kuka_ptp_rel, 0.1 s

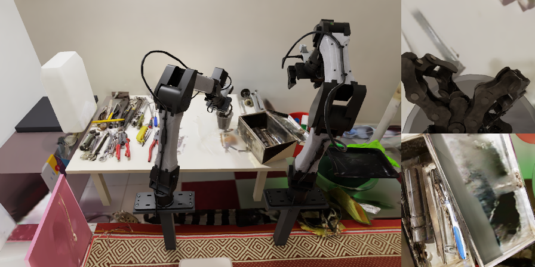R joints -14 78 99 -85 -5 -11, 275 -280 297, 45 -1 -89, -3 -100 0, 94. L joints -29 108 77 -19 1 1, 434 -14 100, 55 -32 -77, -51 -86 0, 22. Camera -541 120 730, 78 -2 -62, -3 -100 0

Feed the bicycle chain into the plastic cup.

L: PTP_REL {A1 -0.05, A2 -0.11, A3 -0.24, A4 0.18, A5 -0.15, A6 0.01}
L: GRIP(0.0)
